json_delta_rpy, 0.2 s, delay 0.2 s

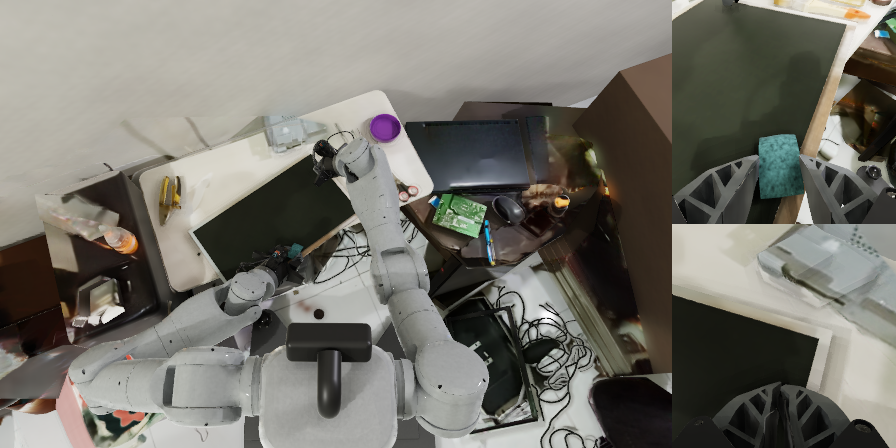R 616 45 29, 34 49 -80, 82 -57 1, 4. L 355 106 30, 64 -36 -68, -50 -87 0, 26. Camera -19 -9 1272, 35 0 -94, 1 -100 0

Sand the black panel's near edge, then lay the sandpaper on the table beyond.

{"right": {"position": {"x": 0.6, "y": -0.4, "z": -0.5}, "grip": 0.04}, "left": {"position": {"x": 8.8, "y": -11.0, "z": -0.1}, "rotation": {"roll": 0.1, "pitch": 0.0, "yaw": 0.0}, "grip": 0.20}}
